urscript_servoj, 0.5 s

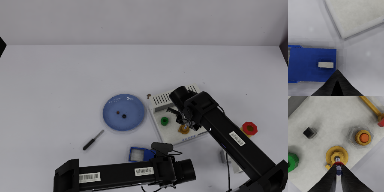R joints 32 93 87 -74 15 57, 293 -166 133, 26 -12 -96, -43 -91 0, 7. L joints -78 111 89 -59 -29 -73, 161 -70 72, 51 -4 -86, -6 -100 2, 2. Camera -45 -5 877, 52 2 -85, 2 -100 -1
servoj([0.5589, 1.6233, 1.5100, -1.2969, 0.2564, 0.9906]) # right
rq_move(234) # right
servoj([-1.3672, 1.9367, 1.5566, -1.0271, -0.5093, -1.2678]) # left
rq_move(250) # left

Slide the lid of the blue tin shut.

servoj([0.5571, 1.6233, 1.5100, -1.2933, 0.2564, 0.9887]) # right
rq_move(255) # right
servoj([-1.3772, 1.9691, 1.5747, -0.9904, -0.5822, -1.2341]) # left
rq_move(251) # left
